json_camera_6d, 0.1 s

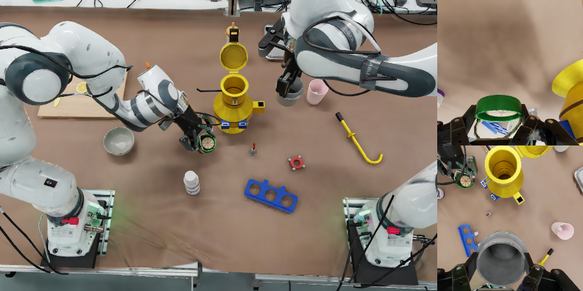R 209 -173 967, 2 44 90, 58 -74 35, 70. L -40 -5 1222, 52 66 54, 55 -74 38, 68. Camera 1158, -1 -44 -90
{"right": {"position": [0.209, -0.173, 0.967], "rotation": [-0.815, -0.512, 0.269, 0.578, -0.738, 0.347], "gripper": 0.070}, "left": {"position": [-0.040, -0.005, 1.222], "rotation": [-0.648, -0.100, 0.755, 0.554, -0.743, 0.377], "gripper": 0.068}}

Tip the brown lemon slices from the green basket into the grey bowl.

{"right": {"position": [0.209, -0.173, 0.967], "rotation": [-0.815, -0.512, 0.269, 0.579, -0.738, 0.347], "gripper": 0.030}, "left": {"position": [-0.084, -0.025, 1.217], "rotation": [-0.688, -0.128, 0.714, 0.554, -0.727, 0.404], "gripper": 0.053}}
